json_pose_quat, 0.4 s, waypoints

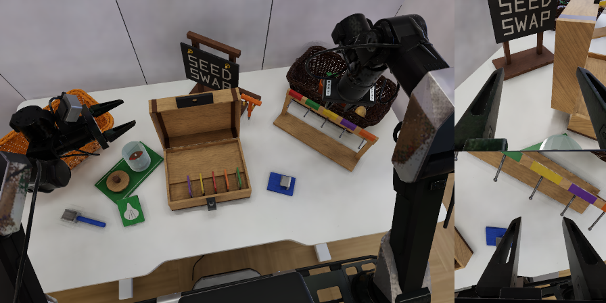R 402 -329 201, 18 -8 -98, -33 -94 1, 40. L 483 180 190, 39 -92 -6, -92 -39 0, 70. Camera 45 7 757, 46 -9 -89, -18 -98 0
{"right": {"position": [0.402, -0.329, 0.201], "rotation": [0.023, 0.981, -0.168, 0.097], "gripper": 0.040}, "left": {"position": [0.483, 0.180, 0.190], "rotation": [0.379, 0.607, -0.400, 0.572], "gripper": 0.070}}

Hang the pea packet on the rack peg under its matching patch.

{"right": {"position": [0.332, -0.181, 0.208], "rotation": [0.021, 0.988, -0.068, 0.139]}, "left": {"gripper": 0.071}}
